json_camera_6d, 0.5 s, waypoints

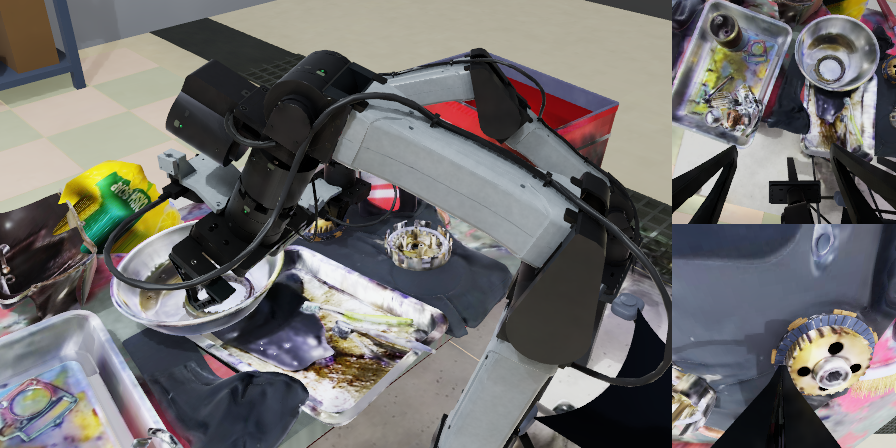R 3 -7 1244, -4 79 61, -80 -39 46, 1. L -110 49 684, -38 59 71, 54 -48 69, 98. Camera 741, 0 -82 -57
{"right": {"position": [0.003, -0.007, 1.244], "rotation": [-0.601, 0.465, -0.650, -0.798, -0.391, 0.458], "gripper": 0.001}, "left": {"position": [-0.110, 0.049, 0.684], "rotation": [-0.753, -0.643, 0.140, 0.541, -0.483, 0.689], "gripper": 0.098}}

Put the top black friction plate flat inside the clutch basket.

{"right": {"position": [0.006, 0.005, 1.252], "rotation": [-0.601, 0.473, -0.644, -0.799, -0.370, 0.474], "gripper": 0.016}, "left": {"position": [-0.110, 0.049, 0.684], "rotation": [-0.753, -0.643, 0.140, 0.541, -0.483, 0.689], "gripper": 0.098}}
